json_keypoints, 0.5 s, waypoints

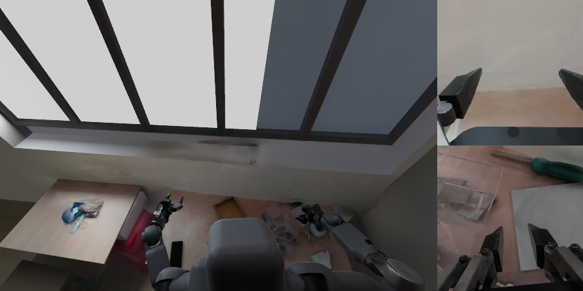R 435 -480 56, 45 21 -87, 42 -91 0, 32. L 541 336 224, 93 -26 -27, -27 -96 0, 88. Camera -78 39 1299, 71 1 -71, -3 -100 -3
{"right": {"points": [380.9, -504.6, 160.3, 423.6, -456.3, 55.7, 445.4, -503.5, 55.8]}, "left": {"points": [429.2, 367.2, 256.0, 526.0, 284.2, 223.4, 555.1, 388.4, 223.7]}}

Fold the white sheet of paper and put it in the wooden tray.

{"right": {"points": [395.1, -505.1, 118.6, 435.9, -457.2, 13.3, 457.5, -503.6, 13.0]}}
